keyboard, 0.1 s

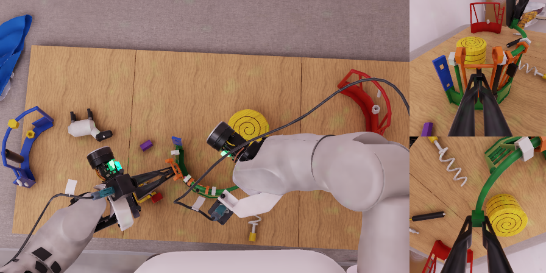R 75 924 101, 0 100 -1, -76 1 65, 11. L -59 945 107, 89 14 43, 43 0 -90, 4. Camera 1058, 0 98 18, 100 0 0

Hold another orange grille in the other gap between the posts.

R> a1 w1 x11 L> d2 r1 w1 x4
